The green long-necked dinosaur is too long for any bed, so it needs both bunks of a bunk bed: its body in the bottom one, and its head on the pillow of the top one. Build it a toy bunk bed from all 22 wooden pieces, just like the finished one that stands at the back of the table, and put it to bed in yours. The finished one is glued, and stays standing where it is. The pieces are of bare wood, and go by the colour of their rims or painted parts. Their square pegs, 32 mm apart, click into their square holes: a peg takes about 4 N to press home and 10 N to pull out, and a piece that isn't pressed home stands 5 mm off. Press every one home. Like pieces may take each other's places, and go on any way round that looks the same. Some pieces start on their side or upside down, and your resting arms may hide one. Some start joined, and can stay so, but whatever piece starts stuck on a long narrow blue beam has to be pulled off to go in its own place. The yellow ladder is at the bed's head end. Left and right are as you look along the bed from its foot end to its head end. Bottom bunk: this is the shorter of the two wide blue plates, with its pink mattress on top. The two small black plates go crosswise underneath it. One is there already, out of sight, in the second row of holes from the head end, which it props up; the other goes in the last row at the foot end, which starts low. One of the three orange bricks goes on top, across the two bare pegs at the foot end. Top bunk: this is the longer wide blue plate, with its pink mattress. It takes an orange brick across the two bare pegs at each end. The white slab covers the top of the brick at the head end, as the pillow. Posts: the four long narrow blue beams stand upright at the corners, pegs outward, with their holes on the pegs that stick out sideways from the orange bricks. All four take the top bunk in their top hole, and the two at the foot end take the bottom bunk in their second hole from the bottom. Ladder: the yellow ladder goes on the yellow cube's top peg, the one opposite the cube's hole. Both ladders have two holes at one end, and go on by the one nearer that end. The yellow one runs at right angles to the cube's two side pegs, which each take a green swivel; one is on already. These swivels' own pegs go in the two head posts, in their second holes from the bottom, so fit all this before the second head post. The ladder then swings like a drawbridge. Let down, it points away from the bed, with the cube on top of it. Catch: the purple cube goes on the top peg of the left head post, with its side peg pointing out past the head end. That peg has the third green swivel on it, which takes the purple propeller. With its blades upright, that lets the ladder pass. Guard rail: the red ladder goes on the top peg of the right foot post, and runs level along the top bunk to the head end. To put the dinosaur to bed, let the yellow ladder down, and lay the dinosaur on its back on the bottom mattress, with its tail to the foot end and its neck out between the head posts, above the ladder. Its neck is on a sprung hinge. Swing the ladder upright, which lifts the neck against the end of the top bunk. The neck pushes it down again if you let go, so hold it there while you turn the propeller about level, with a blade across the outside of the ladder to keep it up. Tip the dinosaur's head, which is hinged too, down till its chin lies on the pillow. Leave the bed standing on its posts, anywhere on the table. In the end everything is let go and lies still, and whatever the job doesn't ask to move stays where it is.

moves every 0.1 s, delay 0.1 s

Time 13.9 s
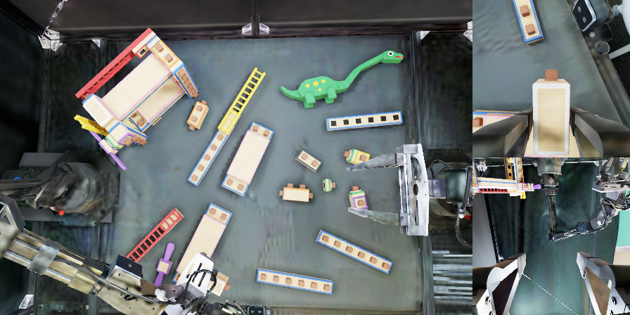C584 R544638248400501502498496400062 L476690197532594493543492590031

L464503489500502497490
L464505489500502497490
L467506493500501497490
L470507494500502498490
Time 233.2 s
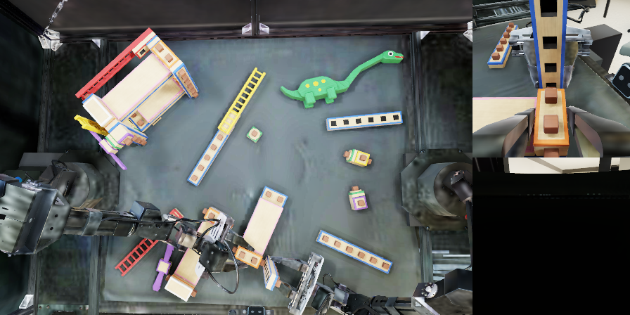C584 R511701202409499542458499409031 L499700208583542463542498591031

R504500497
R504499497 L501500502
R504500497 L501500502
R503500499 L500501503
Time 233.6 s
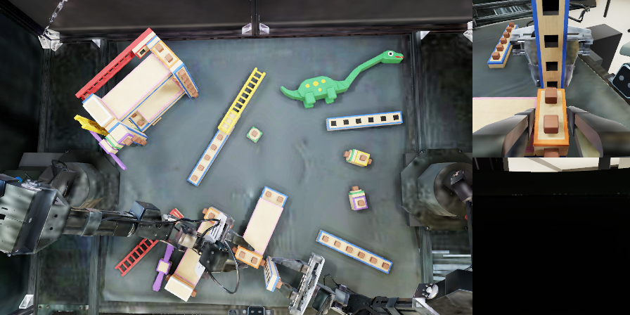C584 R511701202409499542458499409031 L499700208583542463542498591031

L500500502
hold
L500500502
L500500502
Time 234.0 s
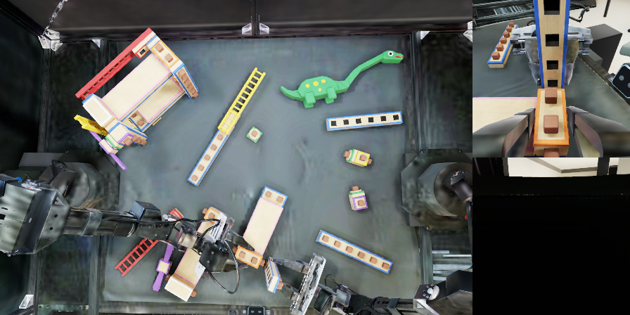C584 R512701201409499541459499409031 L499700208583542463542498591031

L501500502
R500499501498496496490 L500500502
R501499502496491492490
R501498502495488489490 L500500502
R500499503495488488490 L501500502
R500500505495489487490 L500500502
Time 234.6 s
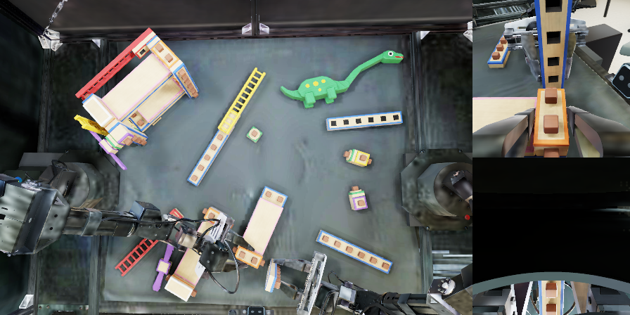C584 R513700201405511529470499405031 L499700208583542463542498591031

R500500505494489488490 L500500502
R499501504496493492490 L501500502
R499502503498497496490 L500500502
R499503503 L500500502
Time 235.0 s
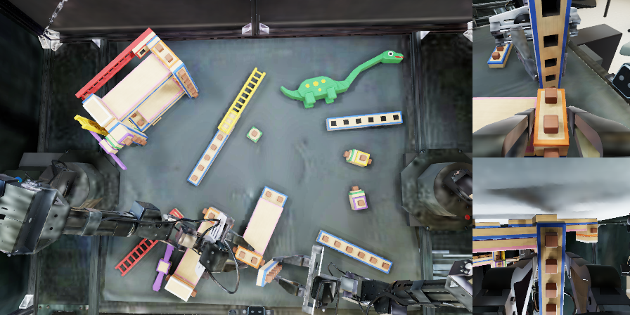C584 R513699202405522520479497402031 L499700208583542463542498591031

R499503502 L500500502
R498502502 L500500502
R498503502 L500500502
R499502502 L500500502
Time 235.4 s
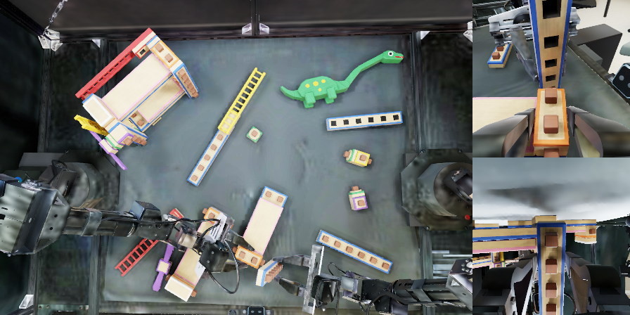C584 R513699202405523519480497402031 L499700208583542463542498591031

R499502502 L500500502
R499502501 L500500502
L500500502
L500500502
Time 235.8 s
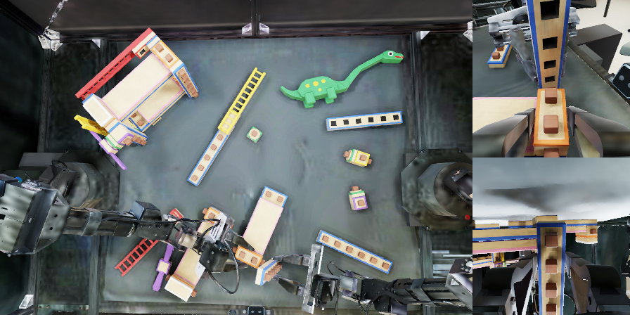C584 R513700202405523520479496402031 L499700208583542463542498591031

L501500502
L500500502
hold
L500500502
L500500502
L500500502
L500500502
R499500501 L500500502
R497501503 L501500502
R496502504 L500500502
R495503504
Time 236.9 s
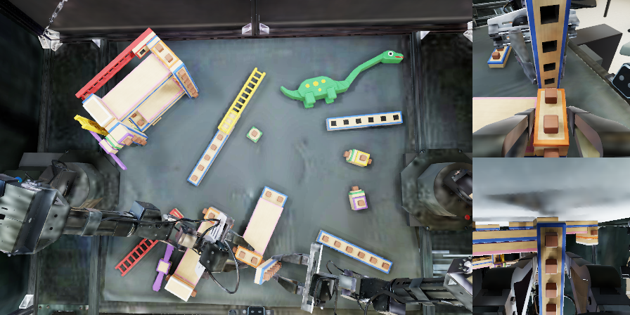C584 R512700203405523520479497402031 L499700208583542463542498591031

R497502502 L500500502
L500500502
L501499502
L501499502
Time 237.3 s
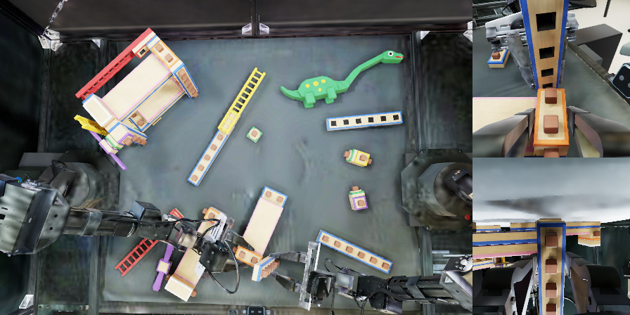C584 R511701204405523520479497402031 L499700208583542463542498591031

L500500502
L500500502
L500500502
L501500502
L500500502
R499500501501501499490 L500500502
R497501502 L500500502
R498501502 L500501502
R499501502 L500500502
L500500502
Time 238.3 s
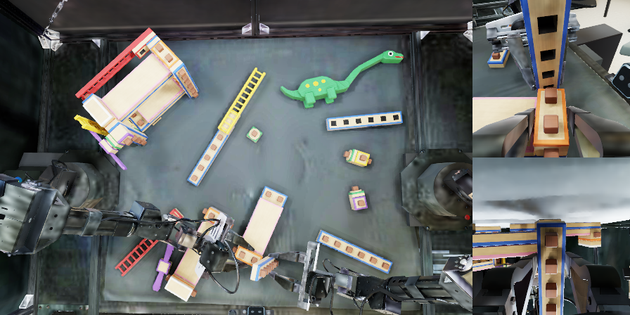C584 R511701204405524520478497402031 L499700208583542463542498591031

L500500502
L500500502
L500500502
L500500502
L500500502
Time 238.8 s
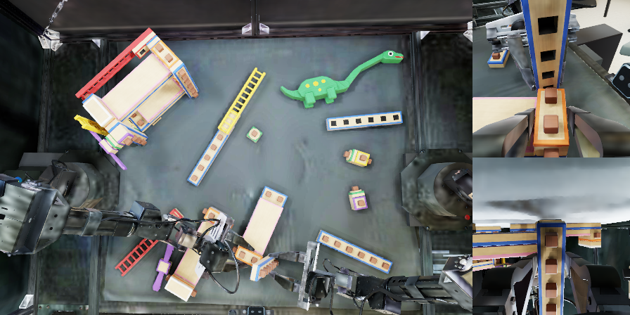C584 R511701204405524520478497402031 L499700208583542463542498591031

hold
L501500502
R498500500 L500500502
R497499501 L500500502
R498500501 L501500502
L500500502
L500500502
L500500502
L500501502
L500500502
L500500502
L501500502
L500501502
hold
L500500502
L500501502
R501500501 L500501502
R502500500 L500501502
R500501497 L500500502
R499502494 L500501502
R499502495 L500501502
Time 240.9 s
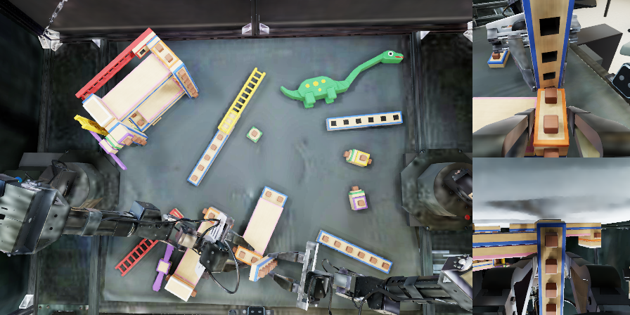C584 R510701203405524521478497402031 L499700208583542463542498591031

R500503496 L500501502
R500504496 L500501502
R500506495 L500501502
R500508494 L500501502
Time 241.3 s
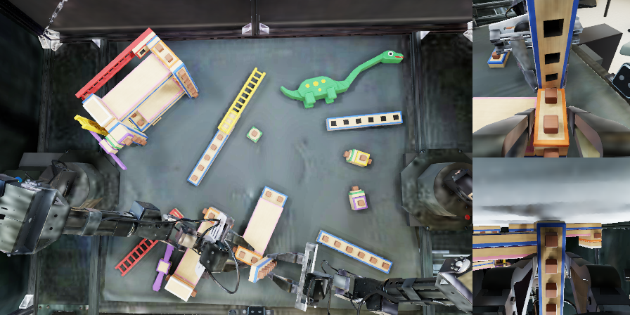C584 R510701203405523522477498403031 L499700208583543463542498591031

R500507493 L500501502
R500507493 L500501502
R500507493 L500501502
R500507493 L501500502
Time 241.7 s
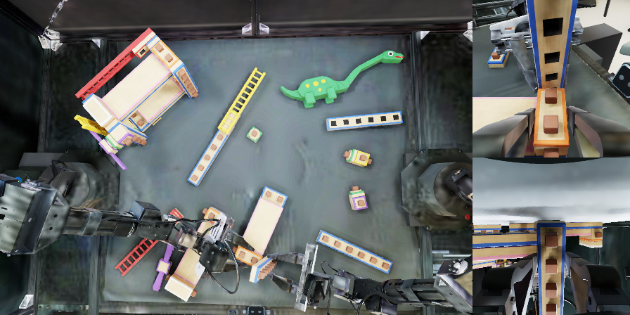C584 R510701203405522523476498403031 L499700208582543463542498591031

R500507493 L501500502
R500507493500498498490 L500501502
R500507493500498498490 L500501503
R500507494500498498490 L501500502
R500507494500497498490 L501500502
R500507493500497498490 L500500502
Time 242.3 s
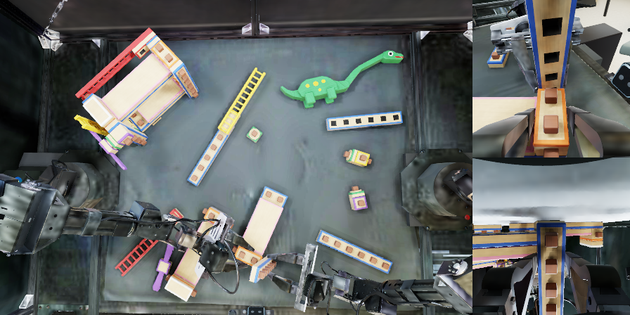C584 R510701203405521523476498403031 L499700208582543463542498591031

R501507493500497498490 L500500502
R503507492500497498490 L501500502
R503507492500497498490 L501500502
R502507493500497498490 L500500502
R502507494500498498490 L500500502
R502507494500498498490 L501500502
R502507494500497498490 L501500502
R502507493500497498490 L501500502
R502507493500497498490 L501500502
R502508494500497498490 L500500502
R502508494500497498490 L500500502
R502507493500497498490 L501500502
R503507492500497498490 L501500502
R505507492500497498490 L500500502
R504507492500498498490 L501500502
R504507492500497498490 L500500502
R504507492500497498490 L500500502
R504507492500497498490 L501500502
R504508492500497497490 L501500502
R504507492500497498490 L500501503
R504507492500497498490 L500501503
R504507493500498498490 L501500502
R504507492500497498490 L501500502
R504507493500497498490 L500500502
R501507494500499497490 L500500502
R499507496 L501500502
R498507497500500497490 L501500502
R498507495501501499490 L500500502
R498507495501502500490 L500500502
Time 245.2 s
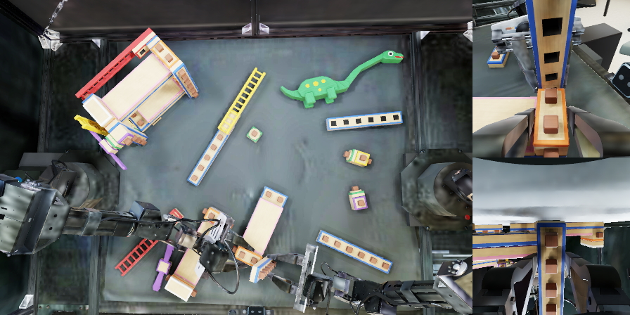C584 R510701203406521525474498403031 L499700208582543463542498591031

R498507496502503501490 L501500502
R498507497502504501490 L501500502
R498507497502503502490 L501500502
R498506497503502502490 L501500502
